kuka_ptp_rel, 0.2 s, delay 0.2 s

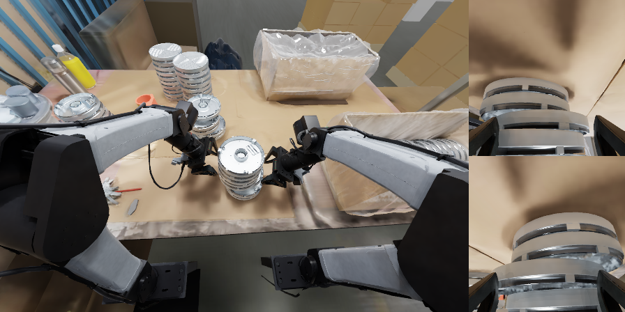R joints 0 91 55 -46 -34 107, 289 -136 71, 12 55 -82, -97 24 2, 79. L joints -16 108 76 -53 34 -101, 325 41 75, -7 -56 -83, 99 -12 0, 79. Camera 52 2 548, 54 -5 -84, -6 -100 3

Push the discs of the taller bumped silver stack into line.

R: PTP_REL {A1 0.66, A2 0.07, A3 0.02, A4 -0.01, A5 -0.01, A6 -0.07}
R: GRIP(80.2)
L: PTP_REL {A1 -1.14, A2 -0.14, A3 -0.26, A4 0.23, A5 0.01, A6 0.12}
L: GRIP(80.0)
